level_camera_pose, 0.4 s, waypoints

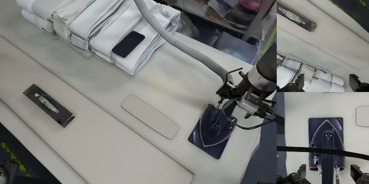R 305 538 250, 0 100 0, -79 -1 61, 87. L -609 256 404, 3 87 49, -100 -1 6, 88. Camera 686, -3 85 52, 100 4 0
R576634312500600500421499561087 L348564351503587549400499506088

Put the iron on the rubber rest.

R587610320500600500421500561087
